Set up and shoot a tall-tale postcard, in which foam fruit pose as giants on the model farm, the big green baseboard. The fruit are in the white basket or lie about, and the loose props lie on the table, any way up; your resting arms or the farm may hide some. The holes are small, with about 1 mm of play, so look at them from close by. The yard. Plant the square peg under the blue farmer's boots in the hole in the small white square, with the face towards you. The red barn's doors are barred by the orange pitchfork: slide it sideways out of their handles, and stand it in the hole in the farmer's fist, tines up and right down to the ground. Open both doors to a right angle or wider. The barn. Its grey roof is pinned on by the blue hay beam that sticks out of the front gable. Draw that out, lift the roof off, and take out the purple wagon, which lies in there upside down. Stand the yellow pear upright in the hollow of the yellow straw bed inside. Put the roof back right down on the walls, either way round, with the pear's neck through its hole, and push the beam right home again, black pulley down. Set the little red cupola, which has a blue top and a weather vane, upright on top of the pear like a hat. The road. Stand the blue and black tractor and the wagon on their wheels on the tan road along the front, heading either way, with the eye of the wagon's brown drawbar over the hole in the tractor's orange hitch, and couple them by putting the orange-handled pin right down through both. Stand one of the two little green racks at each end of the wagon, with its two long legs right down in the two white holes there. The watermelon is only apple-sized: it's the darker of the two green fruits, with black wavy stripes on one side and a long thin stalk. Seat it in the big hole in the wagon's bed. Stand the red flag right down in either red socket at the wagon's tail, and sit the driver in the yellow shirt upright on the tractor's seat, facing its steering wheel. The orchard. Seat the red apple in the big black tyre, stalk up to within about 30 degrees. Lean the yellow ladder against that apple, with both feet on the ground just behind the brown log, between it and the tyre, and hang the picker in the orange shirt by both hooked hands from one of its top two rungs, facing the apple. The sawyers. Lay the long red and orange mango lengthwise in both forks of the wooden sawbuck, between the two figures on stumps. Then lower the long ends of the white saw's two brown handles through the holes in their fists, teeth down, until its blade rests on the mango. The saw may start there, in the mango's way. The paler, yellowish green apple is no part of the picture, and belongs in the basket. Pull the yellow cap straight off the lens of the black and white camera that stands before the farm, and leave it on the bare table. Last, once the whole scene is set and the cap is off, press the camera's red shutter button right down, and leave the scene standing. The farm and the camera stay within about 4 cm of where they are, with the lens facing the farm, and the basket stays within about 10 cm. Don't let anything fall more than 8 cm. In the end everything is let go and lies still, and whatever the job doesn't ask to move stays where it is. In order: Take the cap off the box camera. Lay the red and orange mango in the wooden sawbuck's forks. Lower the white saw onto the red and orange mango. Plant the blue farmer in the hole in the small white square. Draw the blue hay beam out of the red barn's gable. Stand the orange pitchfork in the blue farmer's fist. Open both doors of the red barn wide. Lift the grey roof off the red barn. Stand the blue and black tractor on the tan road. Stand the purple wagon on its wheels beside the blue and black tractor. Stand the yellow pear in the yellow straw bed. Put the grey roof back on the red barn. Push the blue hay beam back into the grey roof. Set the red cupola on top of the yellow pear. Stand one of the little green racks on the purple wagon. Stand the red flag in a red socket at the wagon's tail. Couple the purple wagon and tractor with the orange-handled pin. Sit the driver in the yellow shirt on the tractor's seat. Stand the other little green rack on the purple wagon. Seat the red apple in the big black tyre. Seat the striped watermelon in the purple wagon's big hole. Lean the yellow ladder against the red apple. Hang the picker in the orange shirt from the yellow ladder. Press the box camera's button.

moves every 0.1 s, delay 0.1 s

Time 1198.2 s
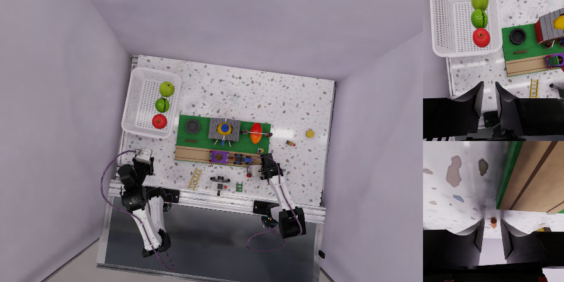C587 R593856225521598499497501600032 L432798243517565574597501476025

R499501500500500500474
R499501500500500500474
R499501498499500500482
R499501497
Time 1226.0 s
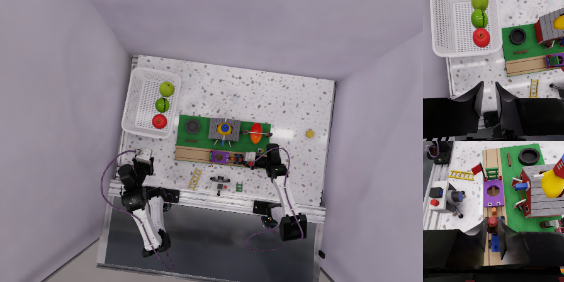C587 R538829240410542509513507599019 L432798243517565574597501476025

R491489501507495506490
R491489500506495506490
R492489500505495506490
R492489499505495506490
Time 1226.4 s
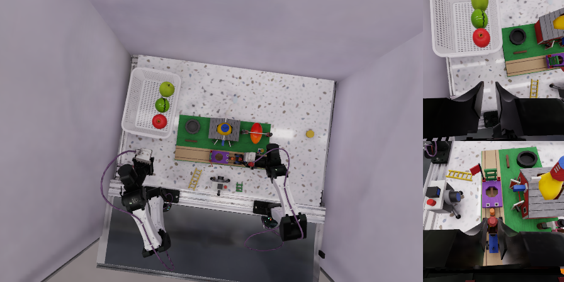C587 R537829240409541510513504599019 L432798243517565574597501476025

R493490499504495505490
R495493499503496503490
R497495499502498502490
R499497501
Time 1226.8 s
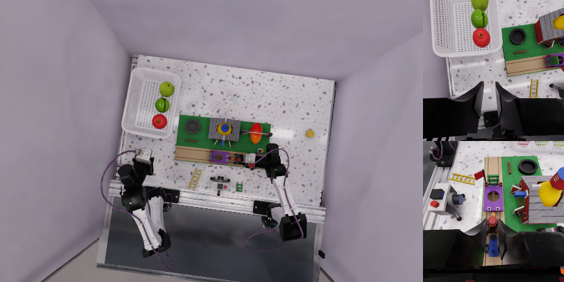C587 R535827240407537507509502600019 L432798243517565574597501476025

R500498502
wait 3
R500504501
R500508501
R500511501
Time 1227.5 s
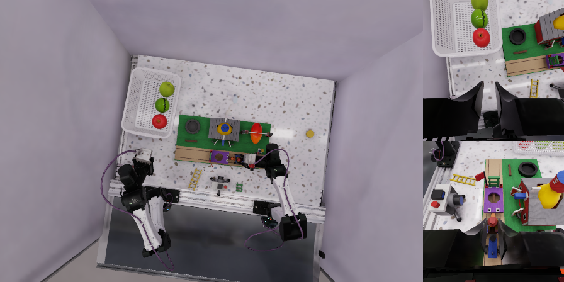C587 R535827240407536507508500600019 L432798243517565574597501476025

R500514499
R500517497
R500516497498501499490
R500515498
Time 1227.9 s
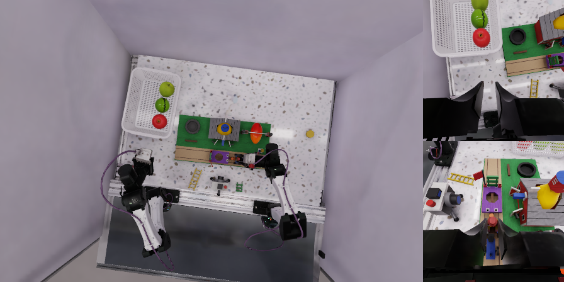C587 R535828241407536508508498600019 L432798243517565574597501476025

R501513498498502499490
R501513498497502498490
R502513498496502498490
R502512498496502498490
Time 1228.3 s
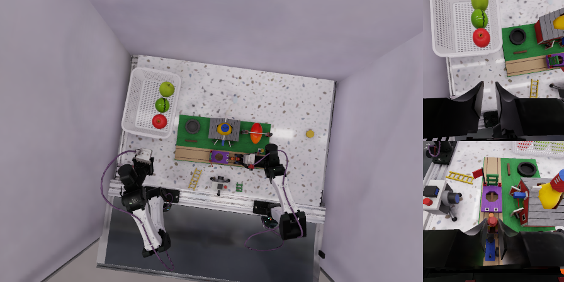C587 R535830241407535508507497600019 L432798243517565574597501476025

R502511497496502498490
R502510497496502498490
R502510497496502498490
R502509497496502498490
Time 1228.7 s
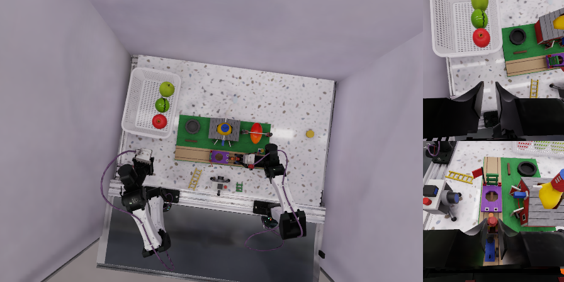C587 R535830241407535508507497600019 L432798243517565574597501476025

R502509497496502498490
R502507499497501498490
R501504500
R501502501
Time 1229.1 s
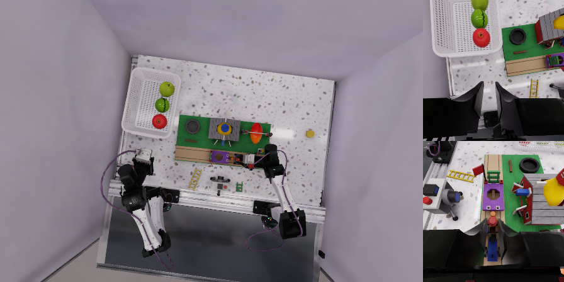C587 R535832240407536508508500600019 L432798243517565574597501476025

hold
hold
hold
hold
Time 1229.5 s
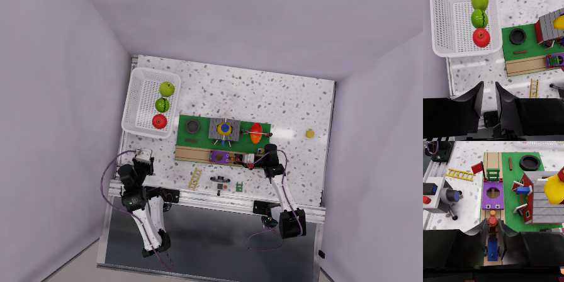C587 R535833240408537508509501600019 L432798243517565574597501476025

R500498501
R500498501
R500497502
R501501502
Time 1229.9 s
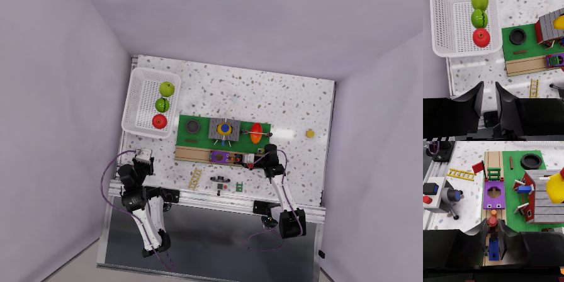C587 R535833239408538507509502600019 L432798243517565574597501476025

R502505502501500500490
R502505502
R502507502
R502508503
R502509503
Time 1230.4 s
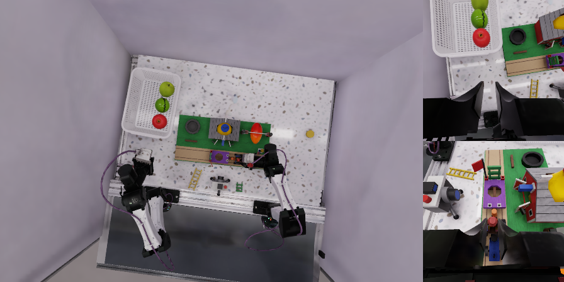C587 R535835239408538507509503600019 L432798243517565574597501476025

R501510502
R502511501
R502509500
R502508499
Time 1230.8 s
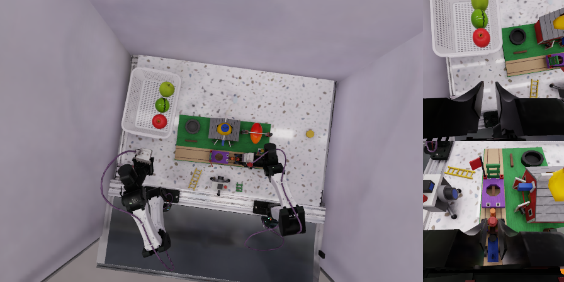C587 R535836240408538507509503600019 L432798243517565574597501476025

R502506499
R502506499
R502506499
R502506499
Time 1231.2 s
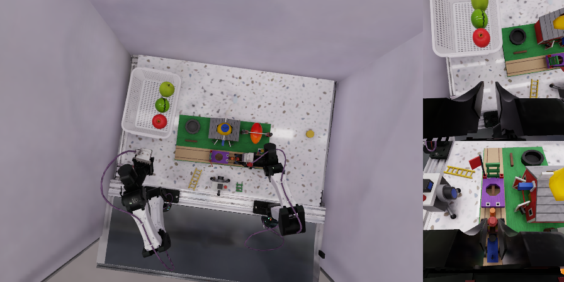C587 R535837240408538507509502600019 L432798243517565574597501476025

R502505499
R501503500
hold
hold
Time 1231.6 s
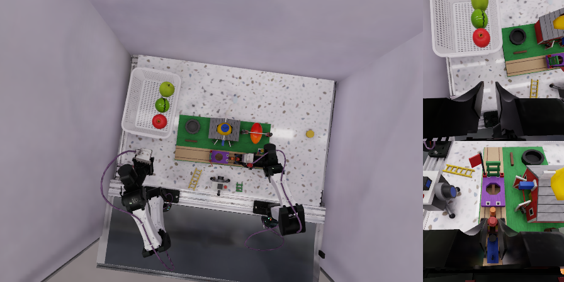C587 R535838240408537507508501600019 L432798243517565574597501476025

R501501498
R500501498
R500501498
R500501498
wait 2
R500501498
R501501498
R501501499498500500514
R501501499498500500514
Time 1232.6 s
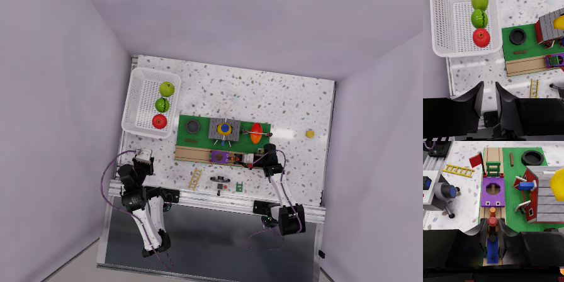C587 R535838240407537507508500600020 L432798243517565574597501476025

R500501498498500500512
hold
R500497501
R500497502
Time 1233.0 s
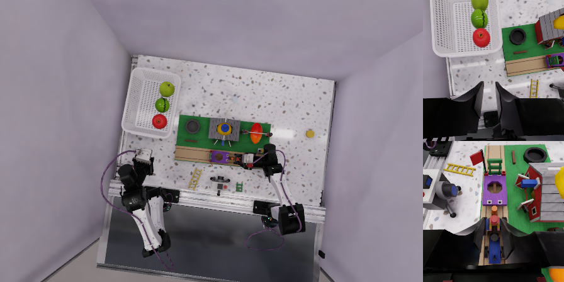C587 R535839239408538506508502600032 L432798243517565574597501476025

R500497502
R499487506503500501500
R499477510505500500500
R499469508504500500500
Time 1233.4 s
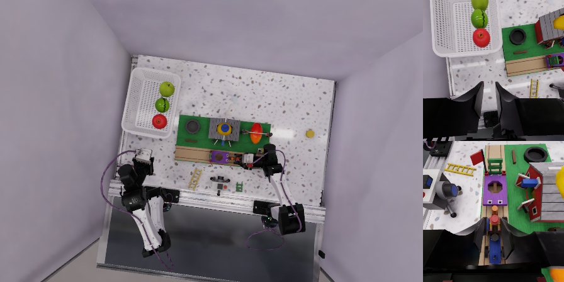C587 R535839239408538506508503600032 L432798243517565574597501476025

R499461507505500500500
R500464504504500500500
R501470500
R501478500
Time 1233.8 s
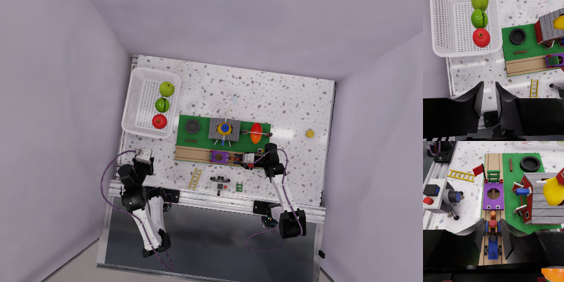C587 R535831240408538507508501600032 L432798243517565574597501476025

R500481501
R500484504
R500485505504501500500
R500487506504501501500
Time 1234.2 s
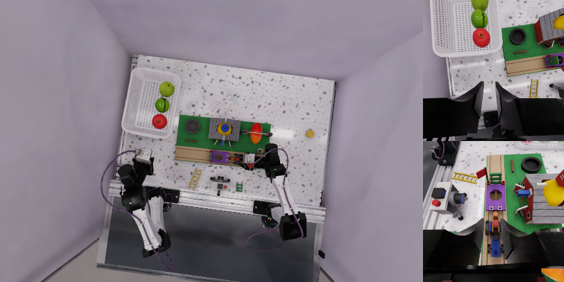C587 R535829239408538506508504600032 L432798243517565574597501476025

R500487506505501501500
R500488506504500501500
R500488506504500500500
R500489506504500500500
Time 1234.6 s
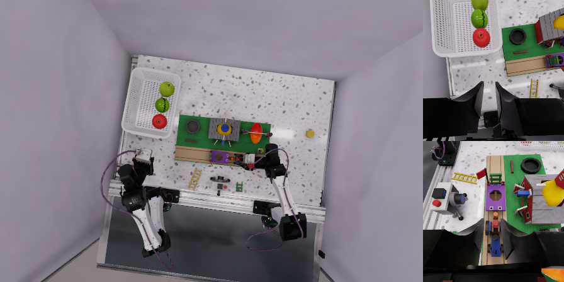C587 R535828239408538506508503600032 L432798243517565574597501476025

R499491504503500500500
R500496502
hold
hold
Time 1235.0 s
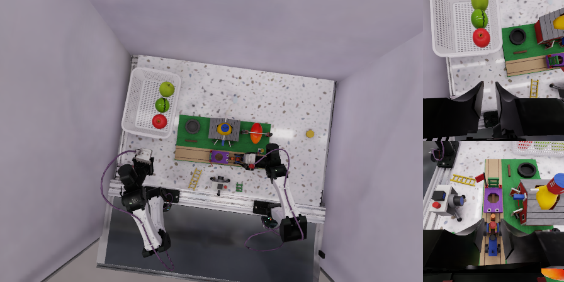C587 R535825240408537507508500600032 L432798243517565574597501476025

R500502500
R500502500
R500502500
R500502500
R500502500
R500502500
R500502500
R500502500
R498492497493503497524
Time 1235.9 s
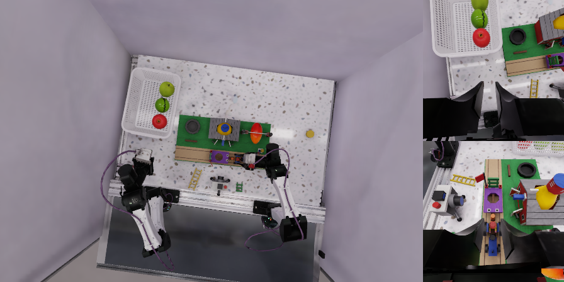C587 R535825240408538507508500600032 L432798243517565574597501476025

R495482494486505494524
R493470483475510488518
R491462471466515483500
R493478458459520479500
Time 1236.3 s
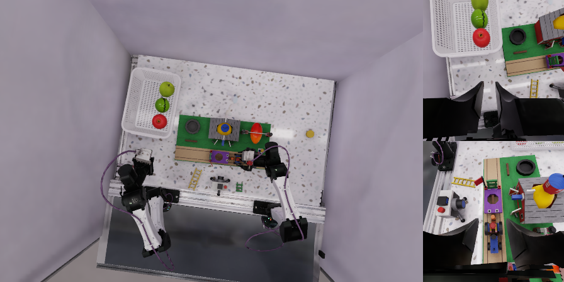C587 R534819240411544508513509599056 L432798243517565574597501476025

R498496453455525476500
R504516452454530472500
R507523454455533470500
R509519459462537468500
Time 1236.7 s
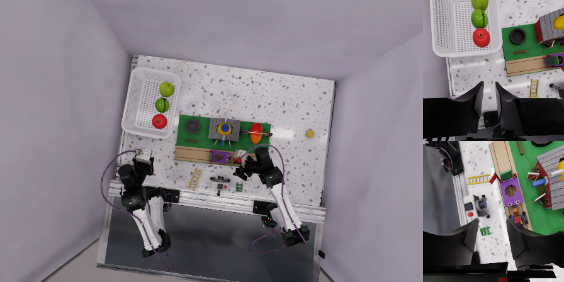C587 R531816228424564502534538586056 L432798243517565574597501476025

R511515462467539468500
R514511466474542466500
R517508468479544466500
R520507473487547466500
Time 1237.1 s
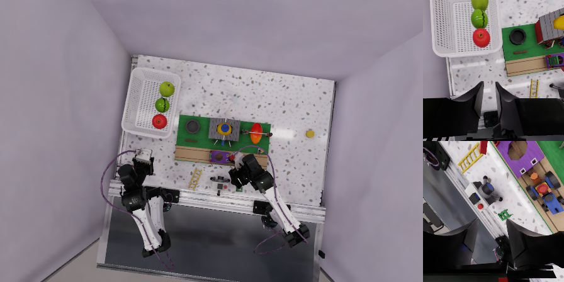C587 R533820215448585498569544557056 L432798243517565574597501476025

R523507476493549466500
R524524483500548468500
R524541488505546471500
R523551494507538477500
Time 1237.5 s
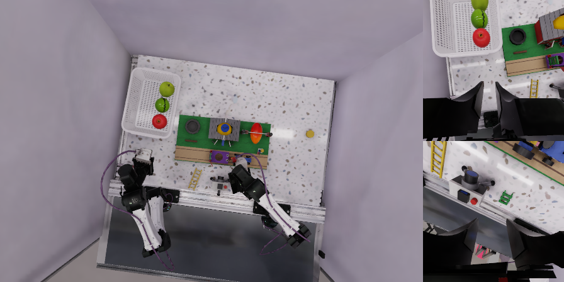C587 R536824207477597504595522524056 L432798243517565574597501476025

R521553498508531482500
R511540507509522490500
R503531510509515495500
R500523510507509498500
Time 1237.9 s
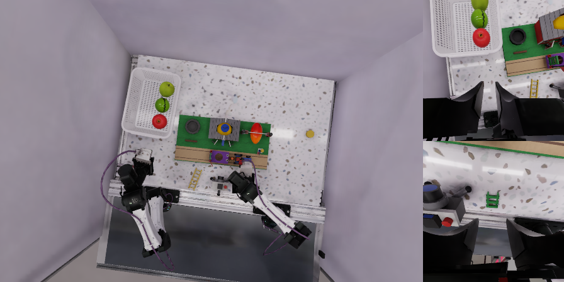C587 R542837203497599510600503499056 L432798243517565574597501476025

R500521507505506498500
R502516504504504498500
R503512503503503498500
R504509502503503497500
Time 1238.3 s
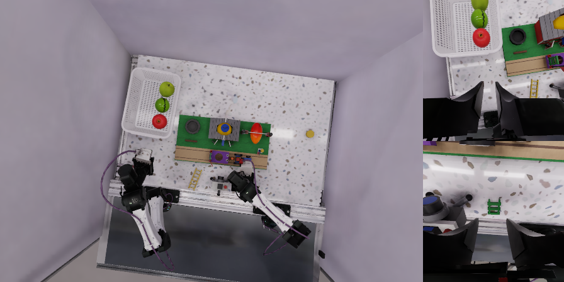C587 R541841205497599513600504495056 L432798243517565574597501476025

R504508501502503497500
R505508500502503497500
R505508500502503497500
R505507500501502497500
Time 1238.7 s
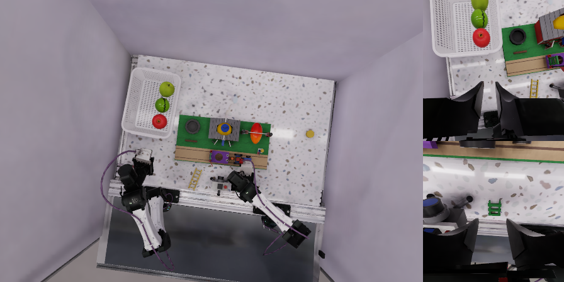C587 R541841205497599514600504495056 L432798243517565574597501476025

R503505500
R501502501
hold
hold
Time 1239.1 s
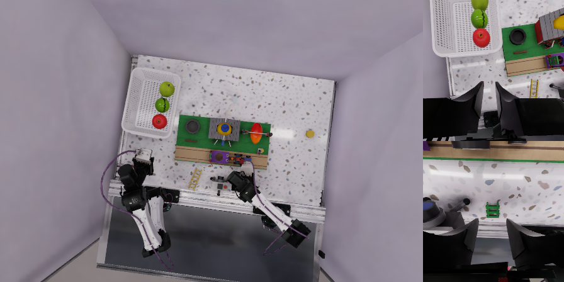C587 R542843205499599515600502493056 L432798243517565574597501476025

hold
R500509498
R499517498498499500500
R499516498
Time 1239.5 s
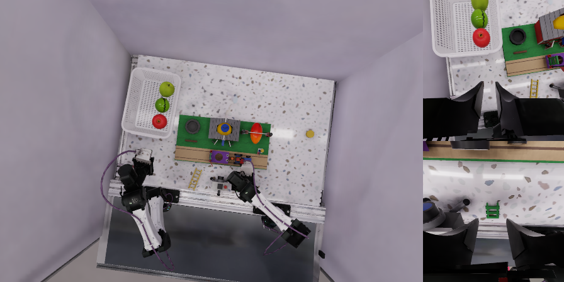C587 R542844205500599515600501493056 L432798243517565574597501476025

R497514500
R495512502
R496511502
R497510501
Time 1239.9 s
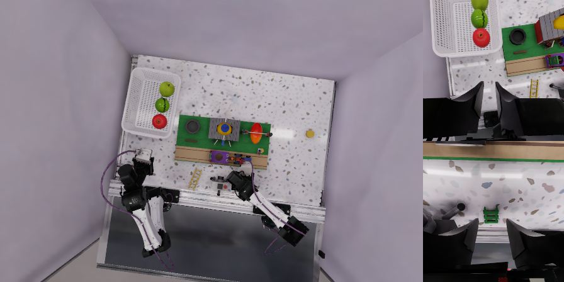C587 R543849205501599514600500493056 L432798243517565574597501476025

R496507501
R496505501
R496505501
R497506500
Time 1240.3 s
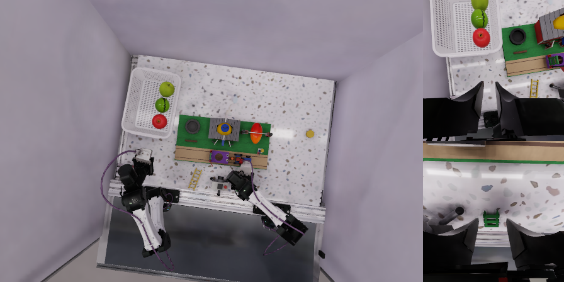C587 R543852205501599514600500493056 L432798243517565574597501476025

R498507500
R498507500
R498507500
R497506500
